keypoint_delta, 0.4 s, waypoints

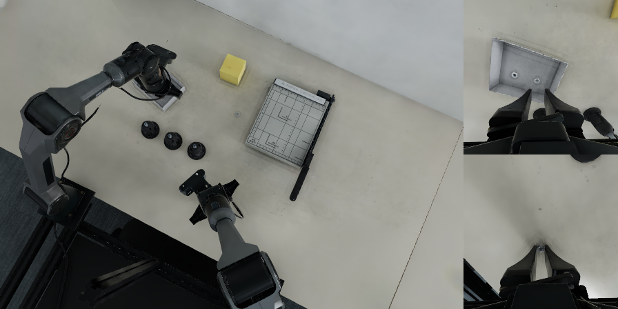R -48 1088 71, -2 100 3, 76 -1 65, 12. L -213 1047 393, 0 100 0, 90 0 -44, 22. Camera 1101, 0 98 19, 100 0 0

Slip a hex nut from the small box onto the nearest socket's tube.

R500494500510500508492500492 L500505504498499503507499501
